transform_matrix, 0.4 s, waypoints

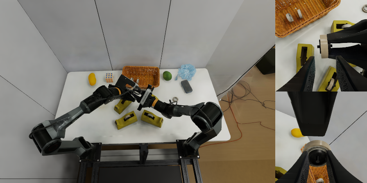R 284 14 245, 59 81 -3, 61 -42 68, 23. L 266 49 281, 51 -38 -77, -59 -81 1, 29. Camera -154 -1 974, 52 0 -86, -4 -100 -2
right matrix: -0.530 0.607 0.592 0.284 0.421 -0.418 0.805 0.014 0.736 0.676 -0.034 0.245; gripper: 0.023
left matrix: 0.630 -0.586 0.510 0.266 -0.446 -0.811 -0.380 0.049 0.636 0.012 -0.772 0.281; gripper: 0.029

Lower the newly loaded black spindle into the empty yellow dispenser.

right matrix: -0.526 0.606 0.597 0.286 0.422 -0.424 0.802 0.013 0.739 0.673 -0.033 0.245; gripper: 0.000
left matrix: 0.608 -0.589 0.532 0.271 -0.446 -0.808 -0.385 0.048 0.657 -0.004 -0.754 0.285; gripper: 0.028
